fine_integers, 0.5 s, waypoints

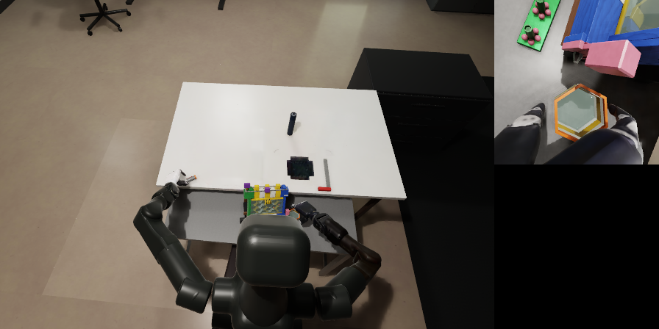R 438 -174 -53, -2 39 -92, 89 43 17, 74, tips -9 68 176, -9 154 186, -17 88 124, -37 96 123, -56 103 119. L 577 401 32, 28 -43 -86, 86 51 2, 38, tips -10 91 166, -12 153 169, 6 108 114, 22 106 114, 43 109 112. Camera -90 49 1281, 53 3 -85, 6 -100 1
43800,-17377,-5285,-14880,-24641,-4873,7397,-922,6797,17615,-949,15402,18626,-1684,8844,12435,-3674,9636,12334,-5609,10289,11944,57661,40141,3211,13194,22962,-3312,3811,-1046,9099,16600,-1208,15327,16918,614,10847,11382,2244,10630,11375,4280,10865,11247

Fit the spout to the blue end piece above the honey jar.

44071,-17329,-5045,-14862,-24681,-4939,7958,-927,6877,17611,-950,15391,18628,-1684,8844,12435,-3672,9637,12327,-5608,10289,11944,57883,39952,2668,13131,22976,-3160,4325,-1046,9124,16596,-1207,15306,16916,614,10847,11382,2244,10630,11374,4280,10865,11247
